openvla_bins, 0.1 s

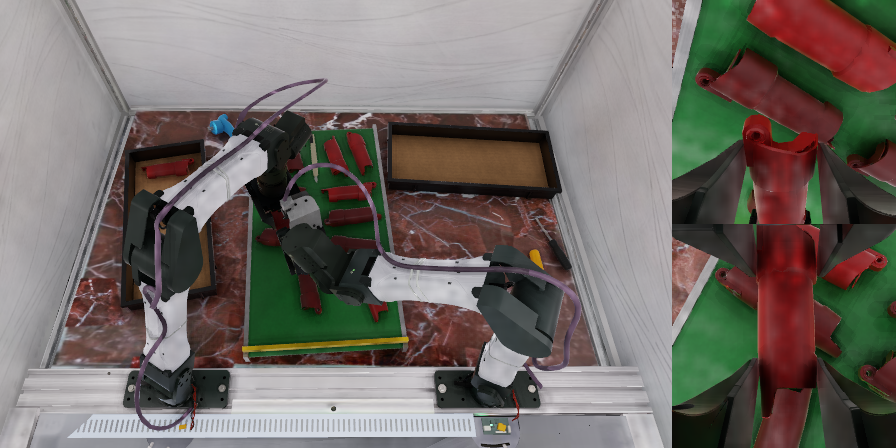R -77 43 937, -42 -41 81, 88 -41 25, 36. L -117 -15 980, -8 37 93, 88 -41 24, 41. Camera 952, 1 -51 -86

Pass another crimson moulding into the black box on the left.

128 128 128 128 128 128 60 128 128 128 128 128 128 47
